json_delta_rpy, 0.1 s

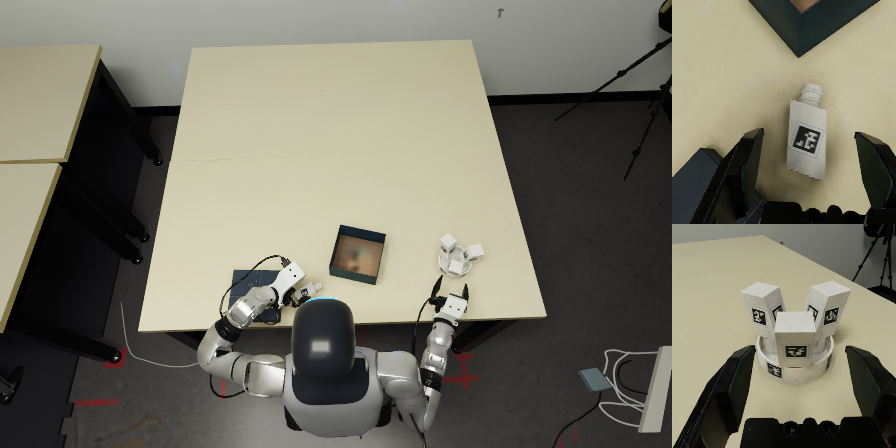R 248 -342 95, 91 -40 -8, -40 -91 0, 62. L 255 82 77, 39 -57 -73, -82 -57 1, 61. Camera -108 -12 1171, 46 -1 -89, -4 -100 -1

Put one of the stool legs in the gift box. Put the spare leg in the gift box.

{"right": {"position": {"x": 1.4, "y": -0.4, "z": -0.9}, "grip": 0.74}}
